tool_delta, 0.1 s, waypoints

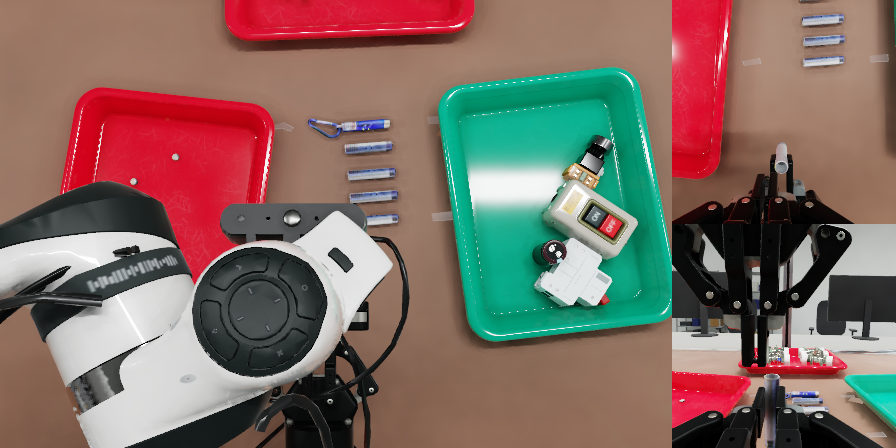R -33 746 -2, -1 0 100, 100 -1 1, 13. L -45 701 -1, 0 100 0, 100 0 1, 8. Camera 865, -2 99 14, 100 2 0

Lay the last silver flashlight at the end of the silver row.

R500500500500500501487 L506511506500500500493
